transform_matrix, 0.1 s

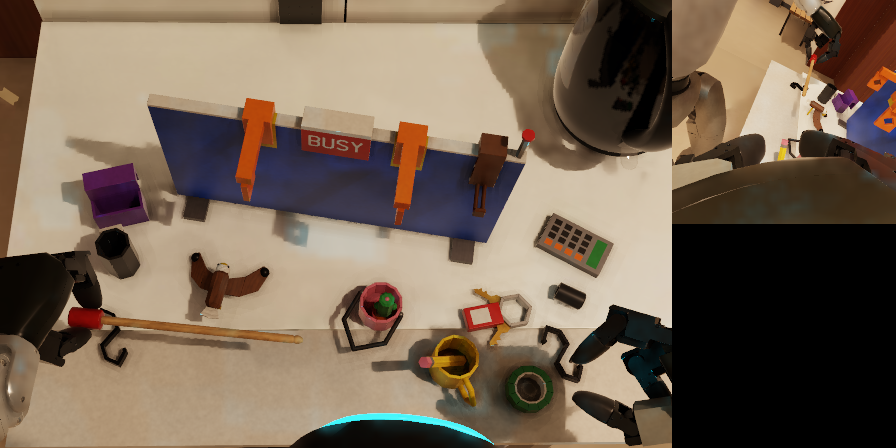R 200 -170 187, -7 94 -32, 87 21 44, 24, tips -30 68 126, -26 99 122, -56 44 54. L 231 269 104, 10 -24 -97, 100 1 10, 17, tips 6 74 129, 2 97 132, 43 41 59. Camera 16 30 871, 40 2 -92, 10 -100 2
right matrix: -0.481 0.874 -0.070 0.200 0.249 0.212 0.945 -0.170 0.840 0.437 -0.320 0.187; gripper: 0.024; thumb: -0.030 0.068 0.126; index: -0.026 0.099 0.122; middle: -0.056 0.044 0.054
left matrix: 0.016 0.995 0.097 0.231 0.970 0.008 -0.242 0.269 -0.241 0.098 -0.965 0.104; gripper: 0.017; thumb: 0.006 0.074 0.129; index: 0.002 0.097 0.132; middle: 0.043 0.041 0.059

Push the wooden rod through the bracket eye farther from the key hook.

right matrix: -0.480 0.874 -0.071 0.200 0.250 0.214 0.944 -0.170 0.841 0.436 -0.321 0.187; gripper: 0.030
left matrix: 0.051 0.988 0.143 0.279 0.968 -0.014 -0.249 0.319 -0.244 0.151 -0.958 0.138; gripper: 0.000
